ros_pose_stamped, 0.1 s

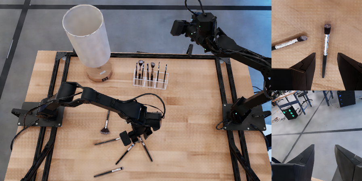R 359 -158 301, 83 46 -32, 33 -86 -38, 25. L -119 2 39, -31 -17 -94, 47 -88 1, 28. Camera -326 35 1025, 42 0 -91, 2 -100 1
right_pose: {position: {x: 0.3594, y: -0.1585, z: 0.3006}, orientation: {x: -0.813, y: -0.036, z: -0.521, w: 0.257}}
right_gripper: {position: 0.0248}
left_pose: {position: {x: -0.1191, y: 0.0016, z: 0.0392}, orientation: {x: 0.955, y: 0.236, z: -0.172, w: 0.046}}
left_gripper: {position: 0.0278}

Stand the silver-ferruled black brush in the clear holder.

right_pose: {position: {x: 0.3594, y: -0.1586, z: 0.3007}, orientation: {x: -0.813, y: -0.036, z: -0.521, w: 0.257}}
right_gripper: {position: 0.0252}
left_pose: {position: {x: -0.1175, y: 0.0026, z: 0.0265}, orientation: {x: 0.955, y: 0.235, z: -0.173, w: 0.044}}
left_gripper: {position: 0.0280}
